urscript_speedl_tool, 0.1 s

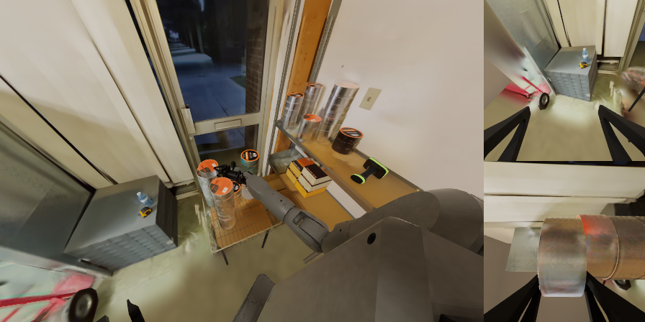R -172 654 602, -95 1 32, 1 100 0, 52. L -366 564 -30, -72 38 59, 69 28 66, 89. Base. Head -51 43. Camera 601, 0 68 73, 100 1 0

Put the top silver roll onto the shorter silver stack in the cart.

speedl(in_tool([0.012, -0.004, -0.006, 0.00, 0.00, 0.00]), a=5) # right
rq_move(203) # right
speedl(in_tool([0.000, 0.000, 0.000, 0.00, 0.00, 0.00]), a=5) # left
rq_move(2) # left
set_base([0.000, 0.000, 0.00])
set_head([0.00, 0.00])
